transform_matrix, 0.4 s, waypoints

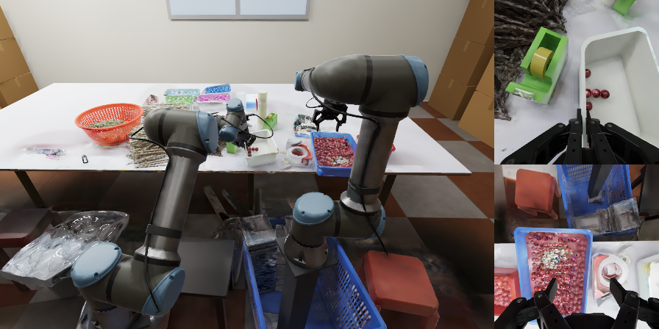R 438 -635 202, 0 0 -100, 35 94 0, 88. L 654 -304 52, 29 -28 -92, -29 -94 19, 7. Camera -499 77 782, 78 -26 -57, -32 -95 0
right matrix: -0.938 0.348 -0.001 0.438 0.348 0.938 0.003 -0.635 0.001 0.002 -1.000 0.202; gripper: 0.088
left matrix: 0.912 -0.293 0.286 0.654 -0.214 -0.937 -0.277 -0.304 0.349 0.191 -0.917 0.052; gripper: 0.007

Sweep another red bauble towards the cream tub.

right matrix: -0.938 0.345 -0.003 0.438 0.345 0.938 -0.004 -0.634 0.002 -0.004 -1.000 0.203; gripper: 0.087
left matrix: 0.912 -0.298 0.283 0.654 -0.221 -0.936 -0.275 -0.304 0.347 0.189 -0.919 0.050; gripper: 0.032
